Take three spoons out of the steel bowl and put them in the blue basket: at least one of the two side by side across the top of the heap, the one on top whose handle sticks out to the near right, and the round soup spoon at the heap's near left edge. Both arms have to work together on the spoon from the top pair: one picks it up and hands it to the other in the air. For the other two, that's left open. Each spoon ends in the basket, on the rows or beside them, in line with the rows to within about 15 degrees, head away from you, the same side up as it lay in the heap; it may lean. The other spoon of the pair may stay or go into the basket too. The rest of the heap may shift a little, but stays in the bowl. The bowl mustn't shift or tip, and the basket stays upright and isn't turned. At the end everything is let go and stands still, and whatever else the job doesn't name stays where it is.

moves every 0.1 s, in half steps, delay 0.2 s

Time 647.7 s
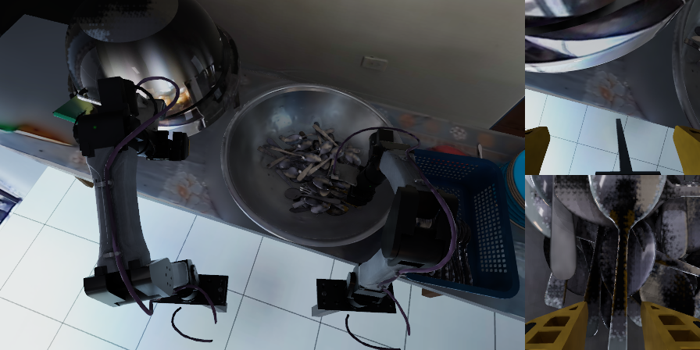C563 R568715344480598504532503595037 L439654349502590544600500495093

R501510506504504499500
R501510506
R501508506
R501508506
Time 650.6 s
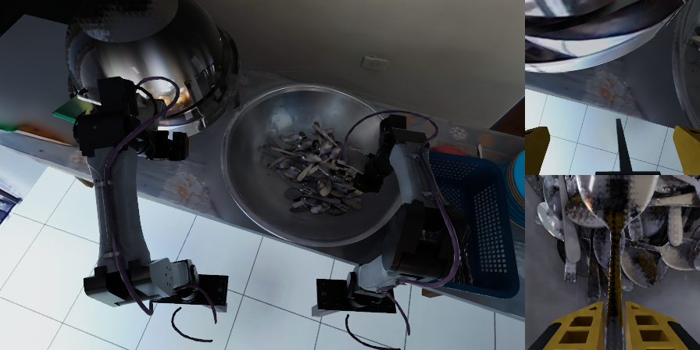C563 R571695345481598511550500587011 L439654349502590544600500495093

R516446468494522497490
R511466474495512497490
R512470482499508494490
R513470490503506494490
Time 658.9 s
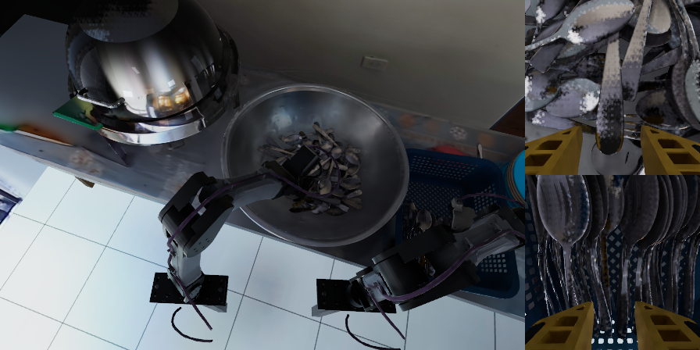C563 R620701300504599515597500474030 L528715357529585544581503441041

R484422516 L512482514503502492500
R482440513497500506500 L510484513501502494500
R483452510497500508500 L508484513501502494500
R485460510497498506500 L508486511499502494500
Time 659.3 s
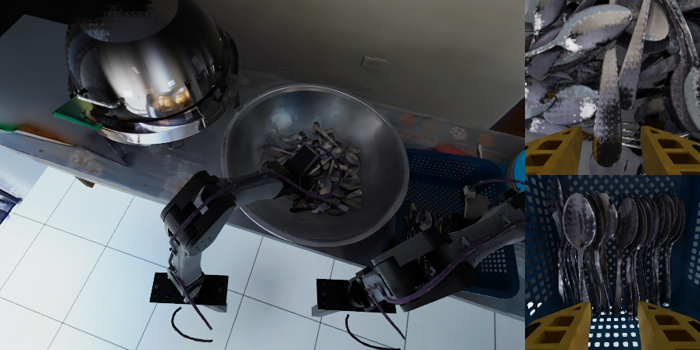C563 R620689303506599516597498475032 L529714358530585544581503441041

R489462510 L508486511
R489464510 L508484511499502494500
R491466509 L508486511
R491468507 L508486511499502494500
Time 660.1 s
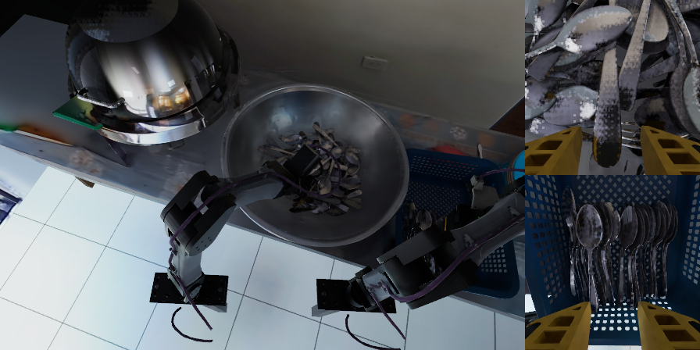C563 R620683305504599515597500474032 L529714358530584544580502441041

R493484505 L499494506
R495484505 L498500502
R495484505 L498504498
R495482505 L498504498
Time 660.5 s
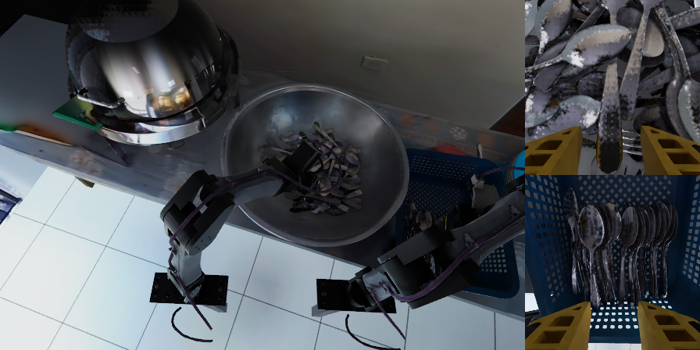C563 R620683305503599515597501474032 L530712360532583545580501441041

R495482505 L498504498
R495482505 L498504498
R495482505 L498504498
R495482505
R495486505 L498502498
R494492503
R496498501
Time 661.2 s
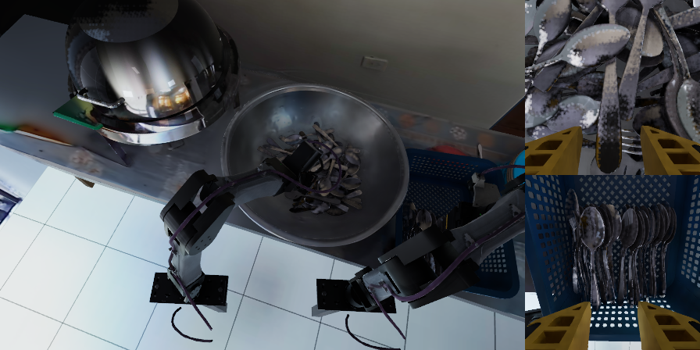C563 R620681306504599515597500475032 L530712360533583544580500440041

L498502498
L496502501
L498502500
L498502498500500502460
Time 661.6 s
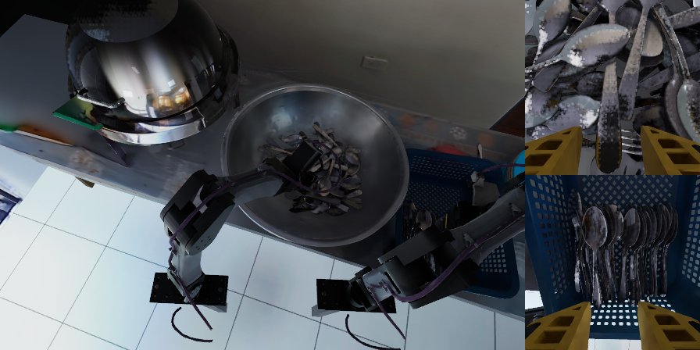C563 R619680306503599515597501476032 L530712360533583544580500440041

L498502498500500502460
L498502498500500502482
L498502498500500500487
L500502498500500500487
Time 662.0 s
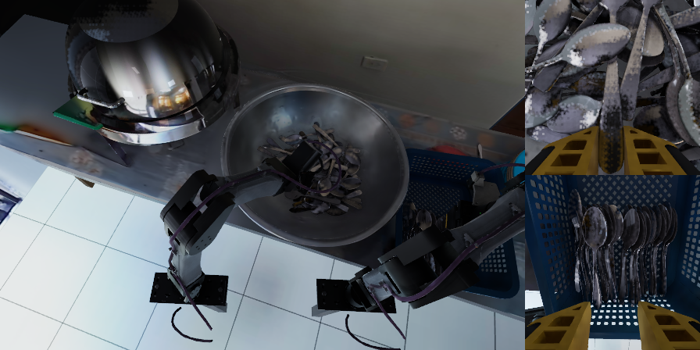C563 R619680306503599515597501476032 L530712360533583544580500440014

L500502498500500500487
R482496517500504502500 L503496495502494500490
R466492533501506504500 L507492491504488497490
R449486552503510504500 L510488488504482497490
R441482557503514504500 L512484488506478497490
R439478555503518504500 L516482486506478497490
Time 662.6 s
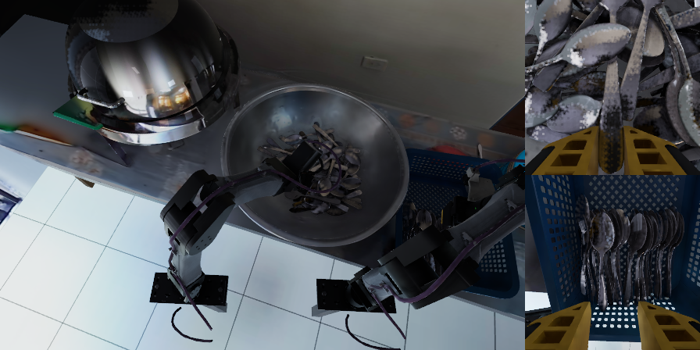C563 R615680311501599514597502476032 L530712359532583545581500442014

R439476553505522503500 L518480487508480497490
R439476553503524504500 L520478487508482497490
R439478553503524506500 L520480487506482497490
R439480555503524506500 L524474486510486501490
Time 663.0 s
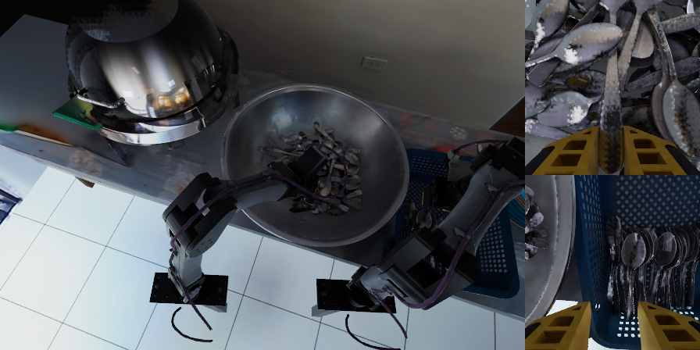C563 R605678322499599514596505472032 L534711357530582548585500447014

R441486555501526506500 L528470486512490502490
R441494557497526508500 L530464486515494506490
R442498559495526511500 L531456490519498507490
R444498558495526511500 L529452494524502511490
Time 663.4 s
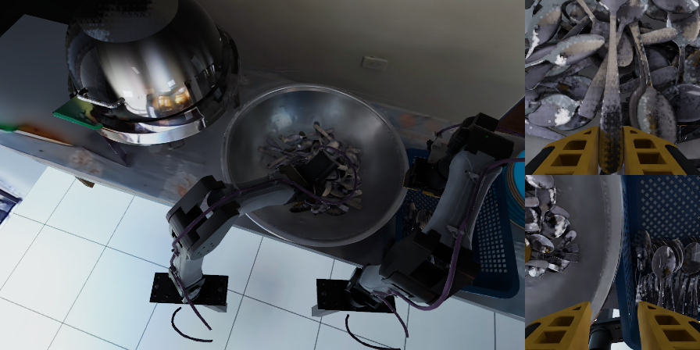C563 R593675332497599516594508467032 L539707354530580552585502448014

R442498559495526511500 L528450496526504513490
R442500559493524509500 L522456497524506515490
R440502559493524511500 L518462498522504515490
R442504559491524511500 L512468498520504513490
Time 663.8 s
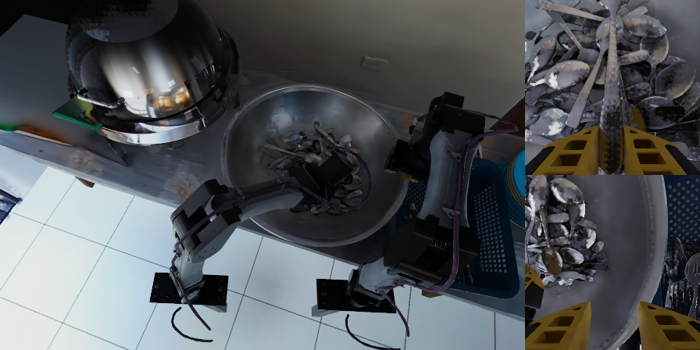C563 R583674342493599513590512459032 L545700353531575558583508445014

R442506559491524511500 L506480499516502512490
R438504559492522513500 L500488498511500509490
R435504558492522513500 L498492500509498507490
R455504537494518513500 L498492498507498505490
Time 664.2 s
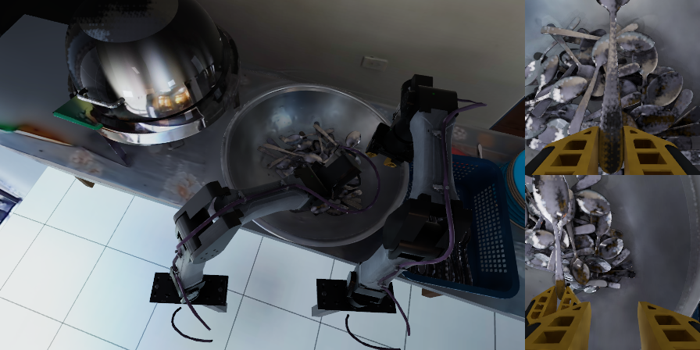C563 R573675353491599510586513452032 L547697354530573562581515443014

R460512530493516511500 L498492498507496505490
R463516523493514511500 L498494498507496505490
R460518530495512511500 L500492498507496505490
R460518530495510511500 L500492498506498503490
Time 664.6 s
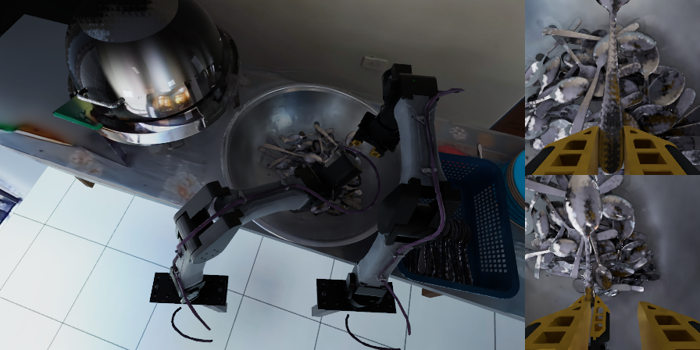C563 R567676360488599509582515445032 L547697354529573562581516443014

R469514527497508508500 L499492496506498503490
R481516521499506508500 L499492496506498503490
R486518512501504506500 L499492496506498503490
R489520510501504506500 L499492496505498503490
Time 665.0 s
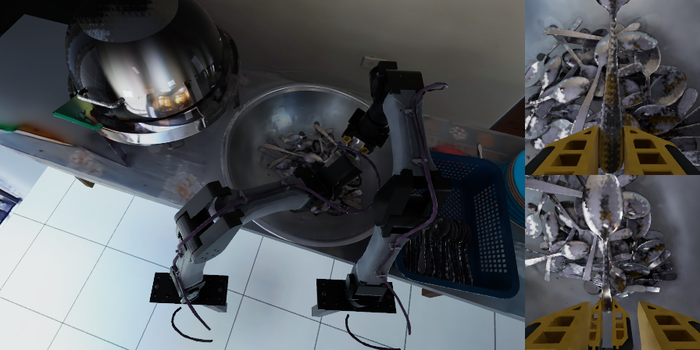C563 R562678364486599506580515442032 L547697354529573562581516443014

R489526510 L499492496505498503490
R489532510 L499492496506498501490
R489534508 L501490496506498501490
R491528507 L501490496506498501490
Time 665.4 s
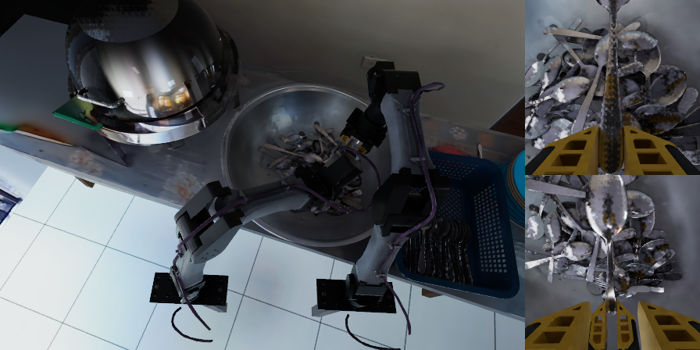C563 R561680364485599506579516441032 L547697354529573562581516443014

R491520507 L501490496506498501490
R493516507 L501490496506498501490
R495514505 L502490498506498501490
R494514503 L500492498
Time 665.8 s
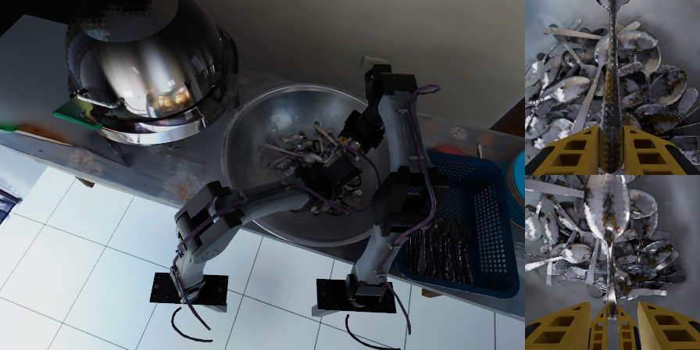C563 R561681365485599506579516441032 L547697354528573562581517443014

R494514503 L498492500
R494514503 L498492502
R494514503 L498494502
R494514503 L498494500
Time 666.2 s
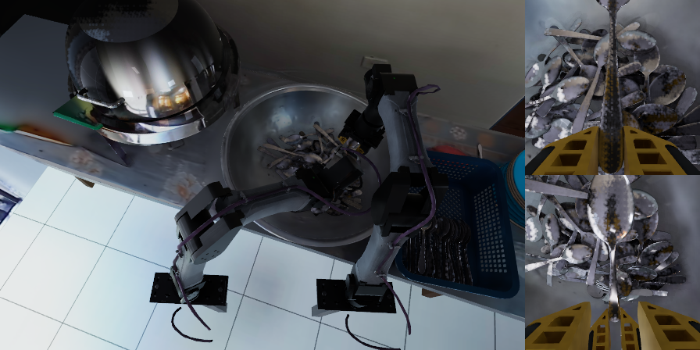C563 R561681365485599506579516441032 L547697353528572563581518444014

R494514503 L498494500
R494512503 L498494500
R496506503 L498494500
L498494500
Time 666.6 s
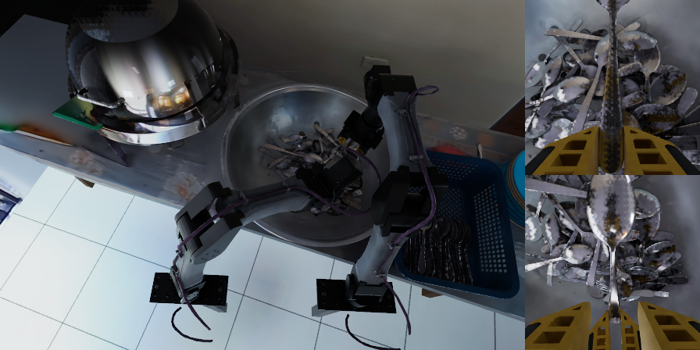C563 R560683365484598506579517441032 L547697353528572563581518444014

L500494500
L500494500
L500494500
L500496500
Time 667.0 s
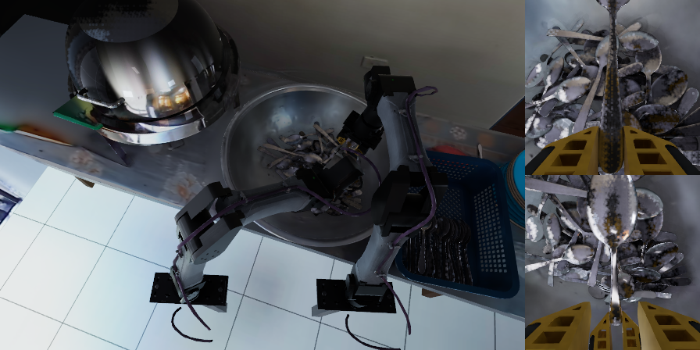C563 R560683365483598507579517441032 L547697353527572564581519444014

L500496500
L500496500
L500496500
L500496500
L500496500
L500496500
hold
R500512500
R498524502
R497532505
R495530511504498499500
R495516511506498499500
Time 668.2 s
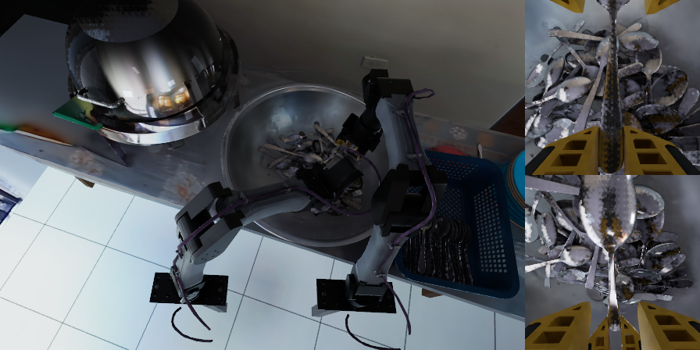C563 R560687365483598505579516440032 L547696353527572564581519444014

R496514513506498499500
R497512510
R497516508
R499512506
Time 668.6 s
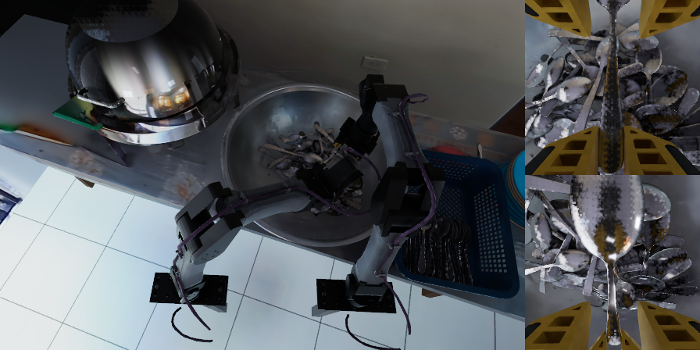C563 R559691366483598505579517441032 L547696353527572564581519444014

R499508508
R499508508
R497512506
R497514506502498500500
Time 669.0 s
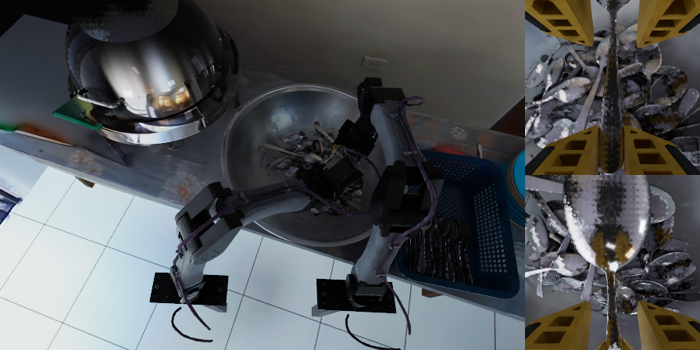C563 R559693366483598506579517441032 L547696353527572564581519444014

R497508506
R499504506
R501502504
hold
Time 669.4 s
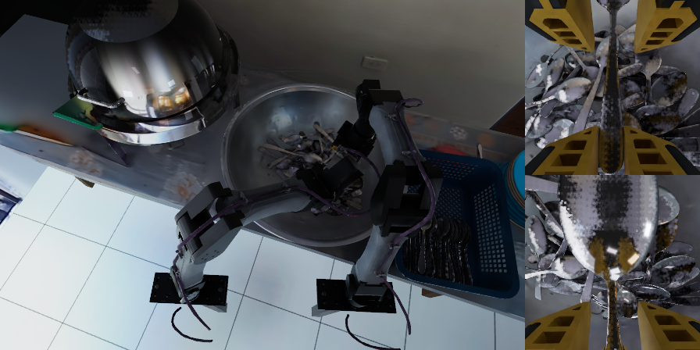C563 R559695366483598506579517442032 L547696353527572564581519444014

hold
hold
hold
hold
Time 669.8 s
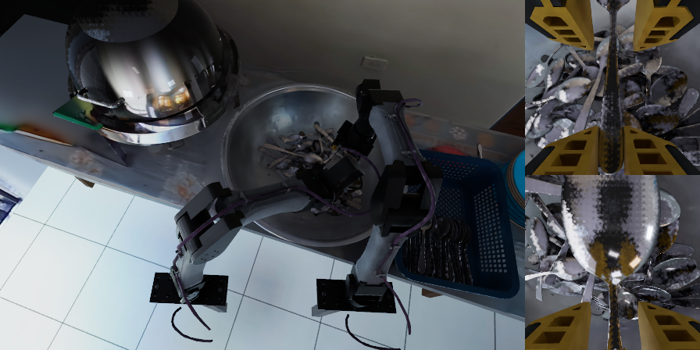C563 R559695367483598507579518442032 L547696353528572564581519444014

R500502500500500500468
R500502500500500500468
R500502500500500500487
R500502500500500500492
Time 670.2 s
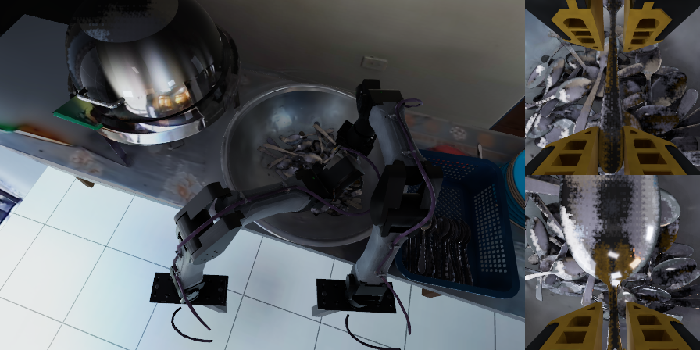C563 R559695367483598507579518442008 L547696353528572564581519444014

R500502500500500500492
R500502500500500500492
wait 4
L500498500500500500527
L500498500500500500527
L500498500500500500522
L502500500
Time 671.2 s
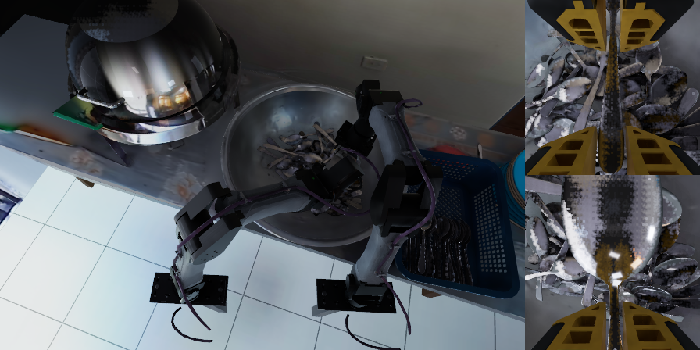C563 R558696366483598506579518442008 L547696353527572564581519444039

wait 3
L496488488
L491476477
R516484488502496498492 L482456458
R535470475505494495492 L470446444
R533472477505494495492 L470470456495496507500
